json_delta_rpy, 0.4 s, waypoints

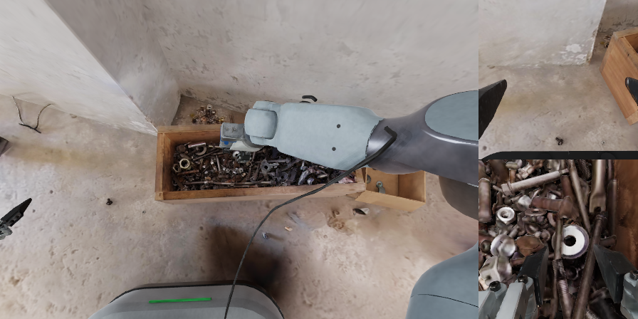R 460 -168 119, 7 20 -98, 100 -6 6, 44. L 308 324 398, 80 -22 -56, -27 -96 0, 101. Camera 227 -158 868, 27 -1 -96, -5 -100 0

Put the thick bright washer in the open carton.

{"right": {"position": {"x": 1.2, "y": 3.8, "z": -20.3}, "grip": 0.44}}
